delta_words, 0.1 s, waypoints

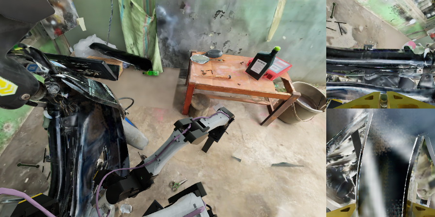R -271 701 137, -90 35 26, -31 -94 16, 34. L -266 367 19, -71 45 53, 3 -74 67, 5. Camera 1151, 0 81 58, 100 0 0

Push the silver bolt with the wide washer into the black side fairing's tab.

R down 22 away 8 cw 2 tipright 1 close 34 L tipaway 0 close 5
